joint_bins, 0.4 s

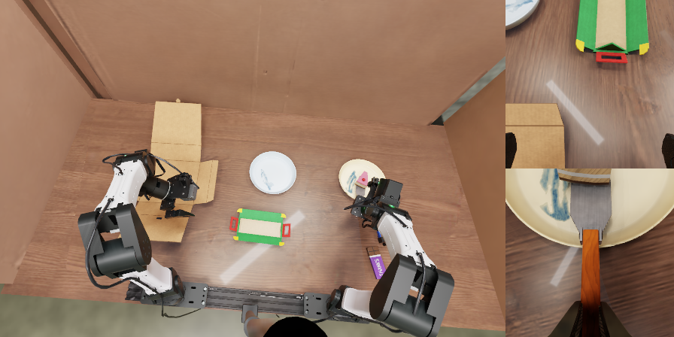R joints -18 88 47 -26 -2 0, 321 -350 76, 40 -13 -91, -30 -96 0, 11. L joints 18 100 69 -76 40 114, 271 225 142, 0 -70 -72, -100 0 1, 90. Camera 17 28 932, 44 2 -90, 8 -100 2

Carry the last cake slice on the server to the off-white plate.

128 128 128 128 128 128 0 128 127 127 129 128 127 249
